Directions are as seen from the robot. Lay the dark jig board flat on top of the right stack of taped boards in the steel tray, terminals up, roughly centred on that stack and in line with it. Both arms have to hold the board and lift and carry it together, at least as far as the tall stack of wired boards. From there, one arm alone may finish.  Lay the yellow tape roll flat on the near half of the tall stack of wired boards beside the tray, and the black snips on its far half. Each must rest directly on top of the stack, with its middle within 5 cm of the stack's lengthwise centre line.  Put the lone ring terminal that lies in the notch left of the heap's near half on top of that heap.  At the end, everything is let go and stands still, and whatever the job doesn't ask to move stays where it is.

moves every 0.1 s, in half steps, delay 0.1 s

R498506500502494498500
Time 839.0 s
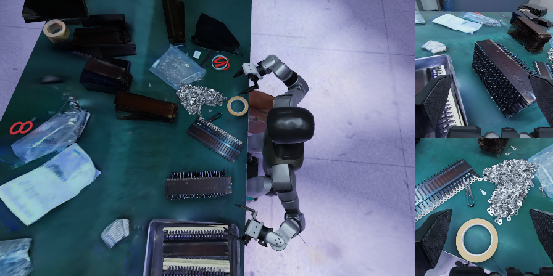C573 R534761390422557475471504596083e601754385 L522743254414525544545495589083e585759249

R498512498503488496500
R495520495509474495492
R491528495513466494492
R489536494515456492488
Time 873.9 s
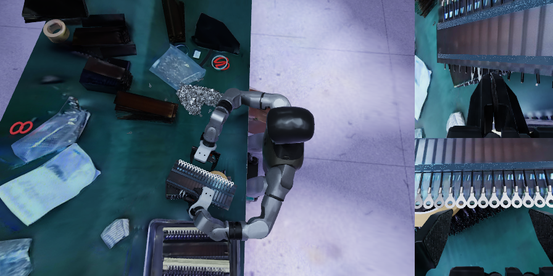C573 R497765298473569433408503540081e529738366 L486765273466574557575559469000e545735243

R527478540504496499500 L484474453
R520482543504496499500 L499482449507494511514
R517490541 L511494451519494523508
R515498565503498496481 L532504442529490536511
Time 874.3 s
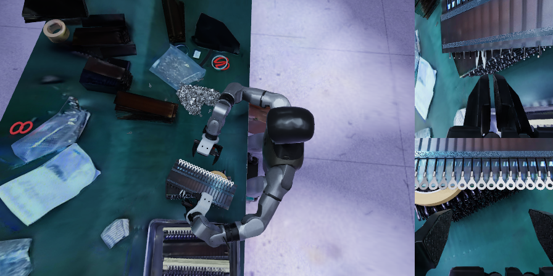C573 R499762306473571435408501539081e531736372 L484764267465573559570562465007e542736245

R516500589505500495481 L541498437536488547505
R513502609506502497471 L553496437532486549511
R513502613506500499481 L558490441528484548508
R513510615506500499477 L570498445517484541512
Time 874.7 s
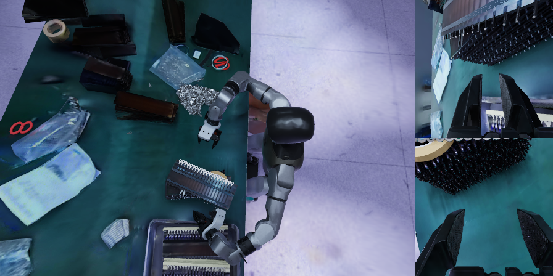C573 R502764324475575439409504541051e538734384 L493770257446551567558580485019e554740240

R513516615508500499485 L574496450511482538508
R511530614510500497492 L578500460506482533511
R509540614513502496500 L577496468500484532508
R505552614517504494500 L571488480493484533508
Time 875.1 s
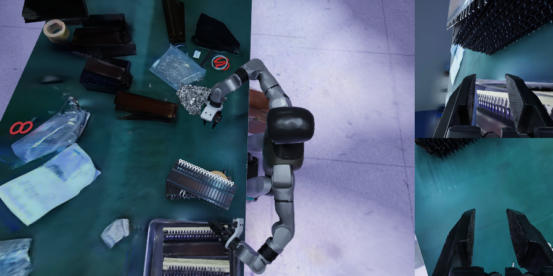C573 R504769344476579443410504544032e551731394 L507774249431536563546589499031e567744238

R502560617521508493500 L573490486490484529500
R503564611523508493500 L573490500486486526500
R503568609523510493500 L567486511484488526500
R501568597521510493500e508526501 L561480529486488526500
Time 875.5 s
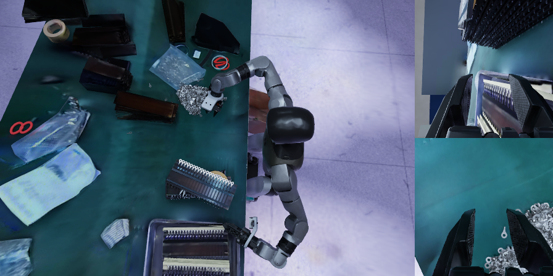C573 R507782365480587455412505548032e558731397 L521774247418522553527596503038e585754246

R500566591521510493500e500532498 L553476540486490526500
R495558564517508496500 L539470552488492527500
R492546543512506502500 L528468558490496527500e546516565
R495528524506504503500 L517472553493498521500e538504550
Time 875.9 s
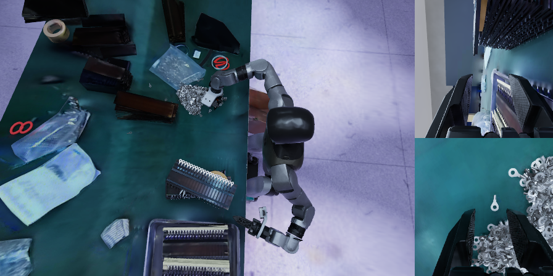C573 R508794378483592464415504552032e558736397 L529770255411507546509600501038e595762259

R494512513 L508478544494498515500
R495500509 L505486525497500508500
R495498507 L504492513
R495496507 L506498503
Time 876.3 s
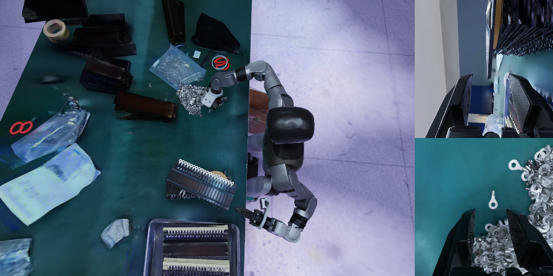C573 R508797379483592466415504552032e558738397 L530767262410499544499600499038e599764266

R495496507 L506498503
R497496508 L506500503
R495496507 L506500501
R495496505 L506500501
R497496508 L506500501
R495496505 L506500501
R495496507 L506500501
R497496508 L506500501
R497496508 L506500501
R495496507 L506500501
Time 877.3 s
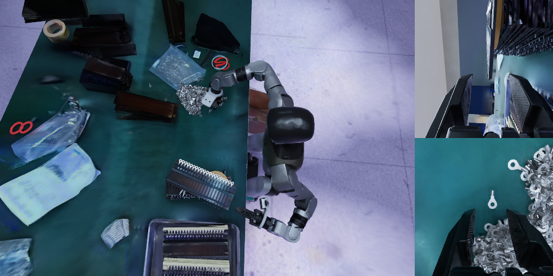C573 R508797379482592466415503552032e558738397 L530767262410499544499600499038e599764266

R497496508 L504498503
R497496508 L502496502
R495496505
R497498508
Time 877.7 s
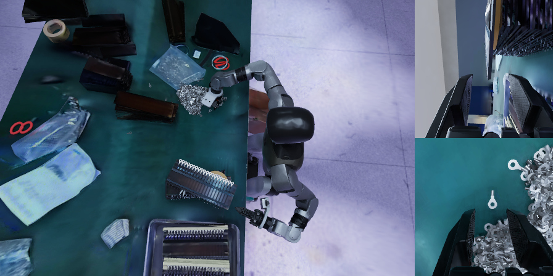C573 R508797379482592466415503552032e558738397 L531767262410500545500600499038e600763266

R497496508
R497496508
R497496508
R497496508
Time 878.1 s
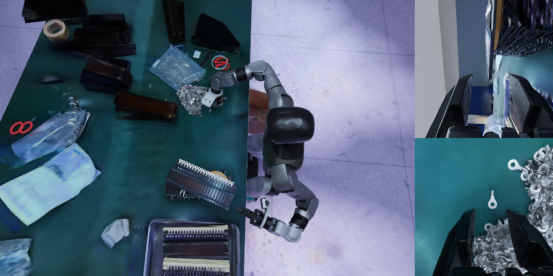C573 R508797379482592466415503552032e558738397 L531767262411500545500600499038e600763266

R497496508
R497496508
R497496508
R495498505
R495498503
R497498504
hold
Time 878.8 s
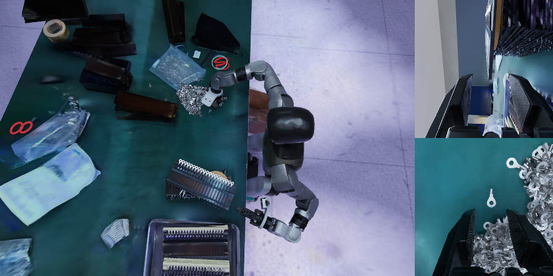C573 R508797380482592466415503553032e558737397 L531767262411500545500600499038e600763266

hold
R494510497500494500495 L486500514
R493524495500490500495 L472498530
R492530497500490500495 L457496536502500502496
R494528497502490500500 L449496531
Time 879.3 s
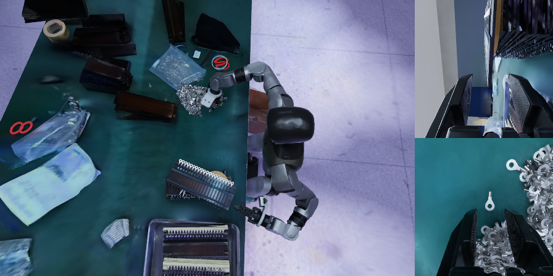C573 R507800379483592465414503551028e557739396 L528767265411501545500600498038e599764266

R498522500502494500500 L446498527502500502494
R500518500 L446500525
R500516500 L463500517500498500489
R502518498 L483504508500498498491
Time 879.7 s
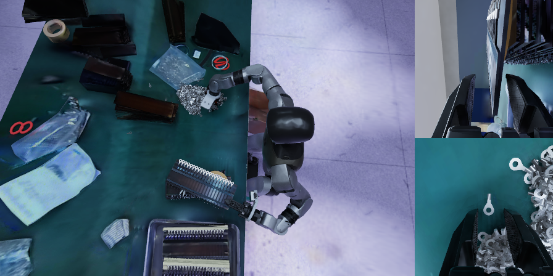C573 R506803379484592465412502548026e556741395 L519766269411500545499600499030e596767267

R502514498 L495504503500500498473
R502514498 L498504502500500500477
R502514498 L498502502500500500490
R502514498 L498502502500500500495
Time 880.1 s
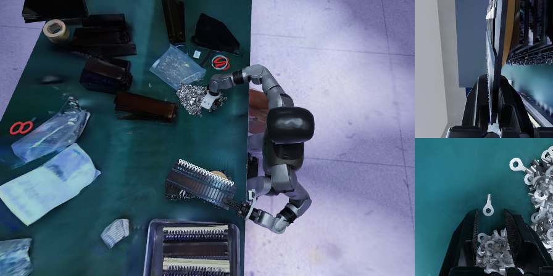C573 R506803379484592464412503547026e555742395 L518766270411500545500600499006e595768267

R502514498 L498502502500500500495
R504514499 L498502502500500500495
R504514499502500498474
R504514499502500498474
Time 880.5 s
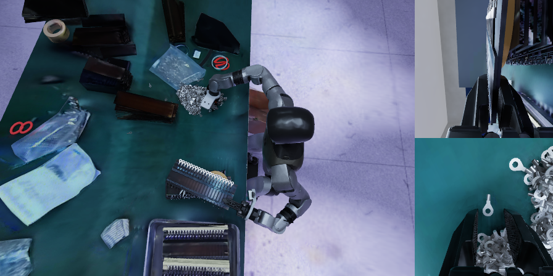C573 R506803379484592464412503547020e555742395 L518766270411500545500600499006e595768267

R504514501502502498487
R504512503502502498490
R504512501502502498490
R504512501502502498490
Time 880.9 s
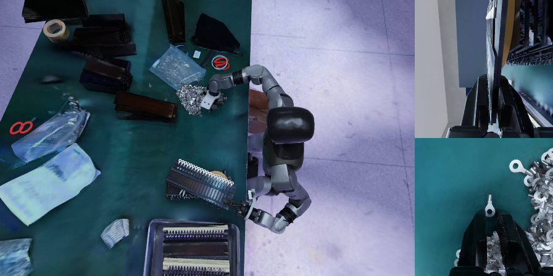C573 R506803379484592464412502547010e555742395 L517766270411500545499600499006e595768267

R504512501 L500490500501500504495
R506512501 L500478500503500510495
R506502501 L500464488506496515495
R506490501 L497452475507494519495
R501476504500508498490 L495446449509486521495
R493464509498516502490 L494452425508480517495
R480460511493528505490 L492466394505470511495
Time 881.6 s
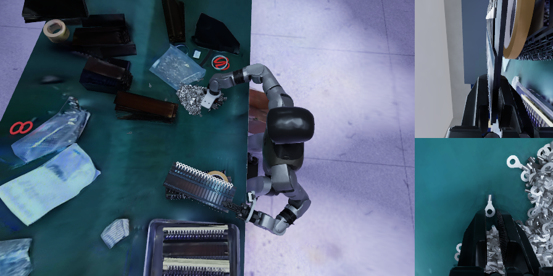C573 R506801380482593467413501549010e556740396 L517762265409495540494600500006e594768266

R476462515491534507490 L493472378503466506495
R467470522488544511490 L492480368502464500495
R464478527488550513490 L492482368502464498495
R461488533488554513490 L493486376501470492495
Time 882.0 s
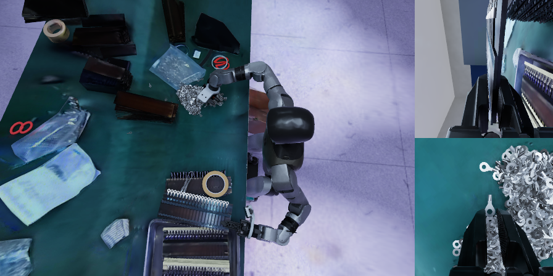C573 R501795384470590468424498565010e557739396 L515761246403497523497600499006e593765259

R463494537488556513490 L492492380500472488495
R461498535488558513490 L492496396500480484495
R463502537488558513490 L494500408502484484495
R463506535488556513490e493534489 L497506433502488486495
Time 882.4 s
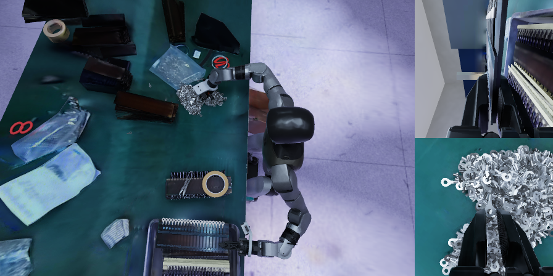C573 R493794390453585476450497586010e557741396 L513764227401511509511599498006e589759251

R465508538488554513490e492536487 L497510451501492490495
R469508536488550513490 L498512473501496496495
R470508540492548511490 L496514483498498498495
R481518524493534507490 L495514493
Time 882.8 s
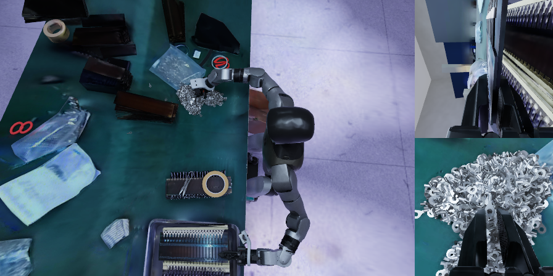C573 R486796396441580486475499597010e556746394 L513769220402521505521598499006e587756247

R488524514494524503490 L495516495498500502495
R493514507496512501490 L495514495498500502495
R494504501 L497518494498500500495
R497502494 L497502494
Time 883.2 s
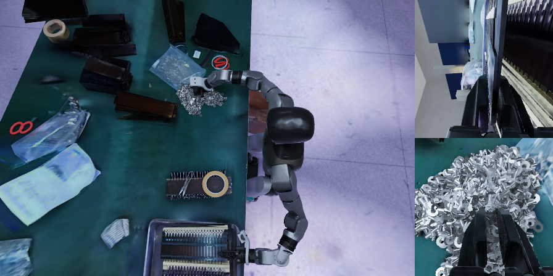C573 R484799400437577494493502600010e554749392 L513776220403525506525597499006e585757247

R497502494 L497492494
R497502492 L499488496
R497502492 L499488496
R497502492 L499488496
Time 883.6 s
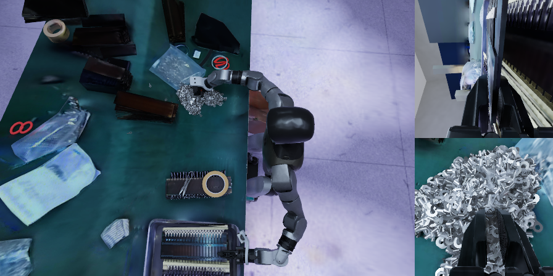C573 R484799400437577494493502600010e554749392 L513777220403525506525597500006e584757247

R497502492 L499488496
R497502492 L499488496
R497502492 L499488496
R497502492 L499488496
R497502492 L499488496
R497502492 L499488496
R497502492 L499488496
R499502492 L499488496
R499502492 L499490496
R499502492 L499490496
R499502492 L499490496
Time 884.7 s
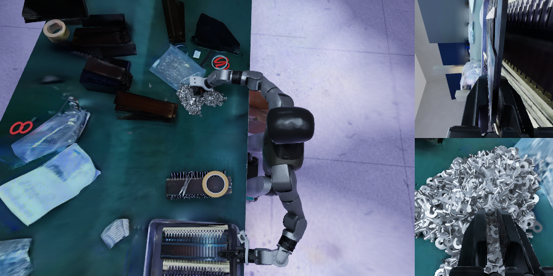C573 R484799400437577495493501600010e554749392 L513776219403525506525597499006e584757247

R499502492 L499490496
R499502492 L499492496
R499502492 L499492496
R499502494 L499492496
R499502494 L497490495
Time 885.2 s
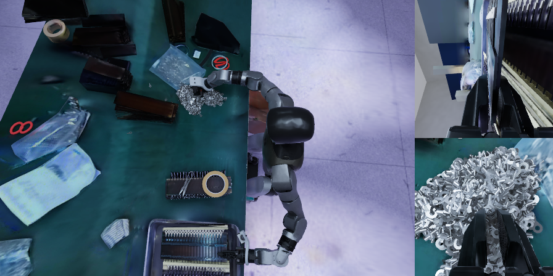C573 R483799400437577495493501600010e554749392 L513776219403525506525597499006e584757247

R499500496 L496490497
R499500496 L498492498
R499502496 L498492498
R499500496 L498492498
R501498496500498500514 L498508498500498502514
R501494496498498500514 L498524498498498500500
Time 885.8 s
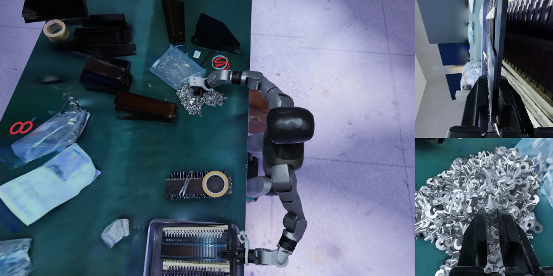C573 R483799400437577495493501600011e554749392 L513776219403525506525597498007e584757246

R501494494498498500511 L498528498499500496506
R502496502 L500528500499500490500
R511474506 L500522500500500482507
R525454509 L498516500499500476509
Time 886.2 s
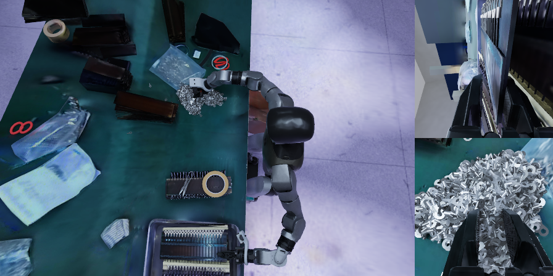C573 R483798398436577493491502600023e555749392 L513781219404529505528596497017e583757246

R541442508 L498516502498500467513
R550440505 L500520502499500462509
R562444502 L506518503499500464509
R568444501 L512516502500500470505
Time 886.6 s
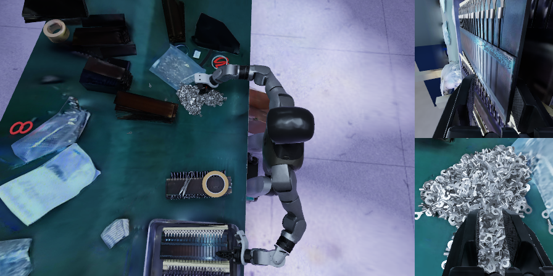C573 R491791400438578494492502600023e562745396 L514784219412548505548588496032e583755245

R541458498 L522508501500500484500
R508466497 L528502502501500494500
R494480503 L532496502
R501490508 L532494502
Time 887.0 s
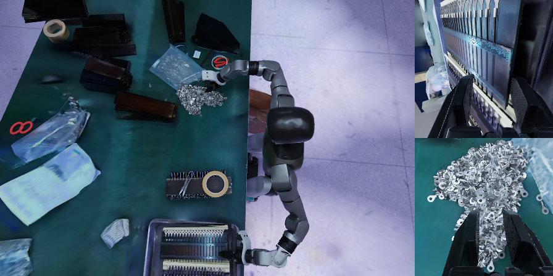C573 R498785399437577492491503600023e570741399 L518786219419558504558581496036e585753245

R503492510 L532480502501500506500
R503492510 L532468502501500508500
R503494510 L532442502502500512500
R503494510 L532424502502500514500
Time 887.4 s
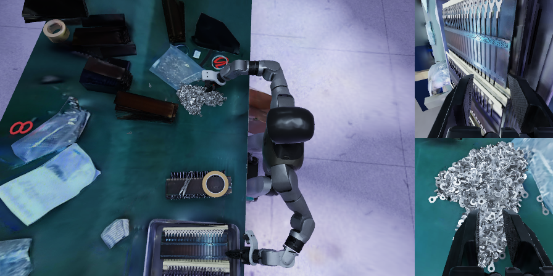C573 R498785399436577492491504600023e570741399 L524783219417556505556583496036e590751246

R503494510 L534410503504500517500
R503494510 L532406502504498519500
R503494510 L520436501502498514500
R503496508 L508466501501498508500
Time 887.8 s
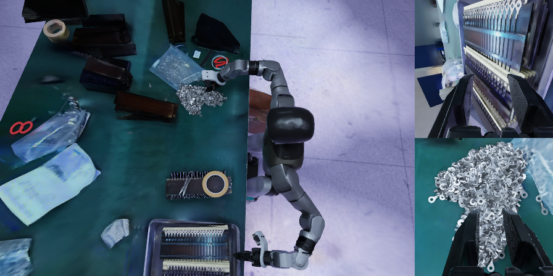C573 R498785399436577492491503600023e570741399 L530770219413550505550587496036e596746247

R503496508 L504490499
R503496508 L505498497
R503496508 L507500495
R503496508 L507500495
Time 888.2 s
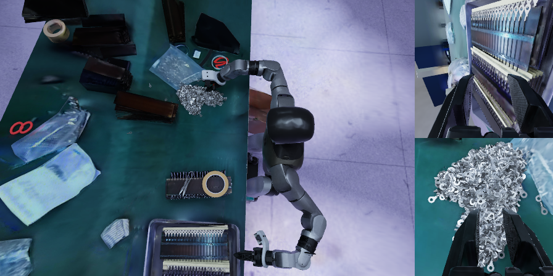C573 R498785400436577492492503600023e570741399 L530767220412548506547588496036e597745247

R501498506 L507500495
R501498506 L507500495
R501498506 L507500495
R501498506 L505500495
R501498506 L505500497
R501498506 L505500497
R501498506 L505500497
R501498506 L505500497
R501498506 L505500497
R499498504 L503500496
L503500496
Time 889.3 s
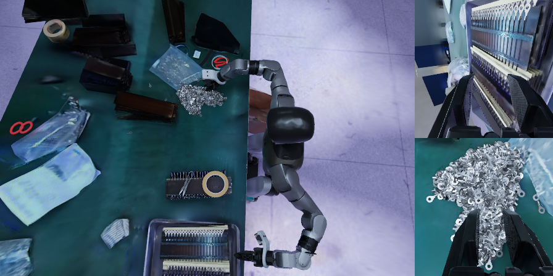C573 R498785400437577493492503600023e570741399 L530767220412548505547588496036e597745247

L503502496
hold
hold
hold
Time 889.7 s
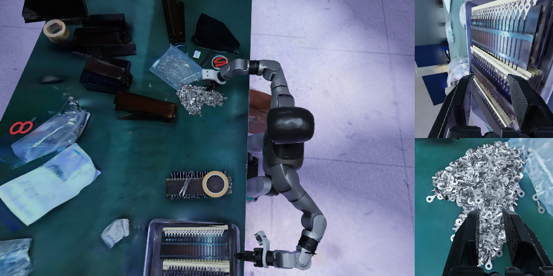C573 R498784400437577493492503600023e570741399 L530767219412548505548588496036e597745247

hold
hold
hold
hold
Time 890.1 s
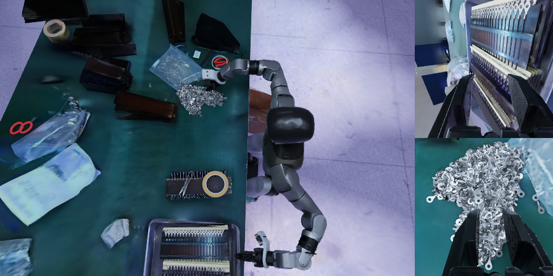C573 R498784400437577493492503600023e570741399 L530767219412548505548588497036e597745247

hold
hold
hold
hold
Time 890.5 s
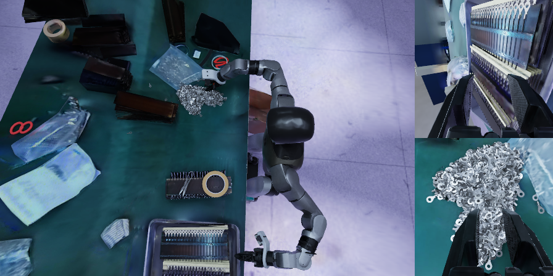C573 R498784400437577493492503600023e570741399 L530767219412548505548588497036e597745247

done
